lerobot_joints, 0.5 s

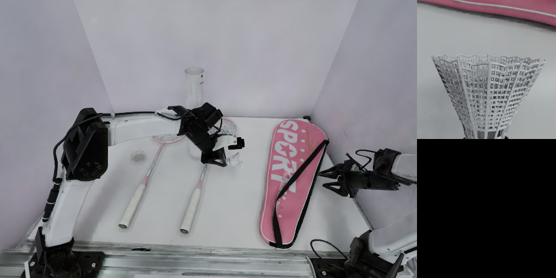R joints -29 84 38 -29 -47 20, 282 -412 75, 50 56 -66, 44 49 75, 45. L joints -50 126 108 -43 20 38, 312 -45 125, 5 -57 -82, -100 3 -8, 22. Camera -177 1 658, 75 1 -66, 3 -100 1
{"right_j1.pos": -28.8, "right_j2.pos": 83.8, "right_j3.pos": 37.8, "right_j4.pos": -29.3, "right_j5.pos": -47.1, "right_j6.pos": 19.6, "right_grip.pos": 49, "left_j1.pos": -50.4, "left_j2.pos": 125.7, "left_j3.pos": 108.2, "left_j4.pos": -43.0, "left_j5.pos": 19.6, "left_j6.pos": 37.7, "left_grip.pos": 24}

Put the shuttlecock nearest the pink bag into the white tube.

{"right_j1.pos": -28.8, "right_j2.pos": 83.8, "right_j3.pos": 37.8, "right_j4.pos": -29.3, "right_j5.pos": -47.1, "right_j6.pos": 19.6, "right_grip.pos": 48, "left_j1.pos": -52.2, "left_j2.pos": 99.9, "left_j3.pos": 87.9, "left_j4.pos": -24.2, "left_j5.pos": 8.4, "left_j6.pos": 19.5, "left_grip.pos": 23}
